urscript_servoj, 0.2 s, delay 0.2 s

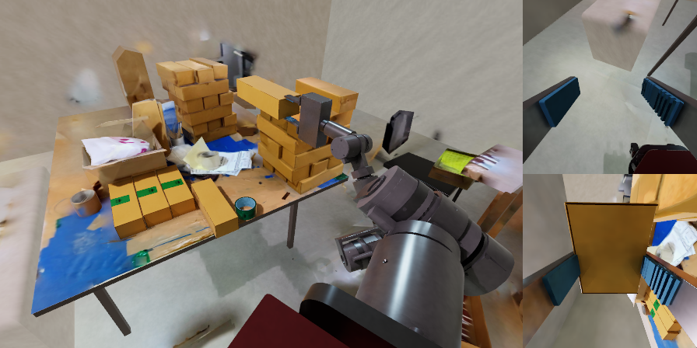R joints 115 -58 121 98 29 -45 -101, 416 -779 433, 93 -36 1, 0 -3 -100, 64. L joints -78 -89 105 -100 20 43 -23, 465 379 2, 74 2 -67, 2 -100 -1, 74. Torso joints 223. Base. Head -55 35. Camera 22 -62 735, 47 -67 -58, -82 -58 0
servoj([2.0069, -1.0051, 2.1126, 1.7032, 0.5143, -0.7938, -1.7596]) # right
rq_move(36) # right
servoj([-1.3634, -1.5558, 1.8299, -1.7462, 0.3456, 0.7551, -0.4101]) # left
rq_move(0) # left
set_torso([0.223])
set_base([0.000, 0.000, 0.0000])
set_head([-0.9565, 0.6185])

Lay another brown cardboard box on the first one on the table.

servoj([1.9357, -1.2333, 2.0113, 1.5664, 0.6131, -0.4438, -2.0243]) # right
rq_move(177) # right
set_base([0.000, 0.000, 0.0004])
set_head([-0.9543, 0.6189])
